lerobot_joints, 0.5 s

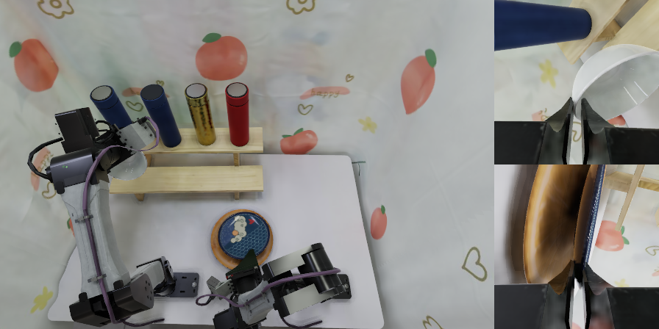R joints 111 103 35 -35 66 12, 86 -29 39, 89 24 -40, 37 15 92, 8. L joints 20 68 89 -65 9 72, 278 335 336, 72 9 -68, -55 -51 -65, 8. Camera -126 -29 927, 52 1 -85, 1 -100 -1
{"right_j1.pos": 110.9, "right_j2.pos": 103.0, "right_j3.pos": 34.5, "right_j4.pos": -34.9, "right_j5.pos": 66.1, "right_j6.pos": 11.6, "right_grip.pos": 9, "left_j1.pos": 19.6, "left_j2.pos": 67.9, "left_j3.pos": 89.3, "left_j4.pos": -65.2, "left_j5.pos": 9.1, "left_j6.pos": 72.2, "left_grip.pos": 9}

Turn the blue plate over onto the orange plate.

{"right_j1.pos": 112.7, "right_j2.pos": 100.6, "right_j3.pos": 36.4, "right_j4.pos": -39.0, "right_j5.pos": 61.4, "right_j6.pos": 14.4, "right_grip.pos": 21, "left_j1.pos": 19.6, "left_j2.pos": 67.9, "left_j3.pos": 89.3, "left_j4.pos": -65.2, "left_j5.pos": 9.1, "left_j6.pos": 72.2, "left_grip.pos": 0}
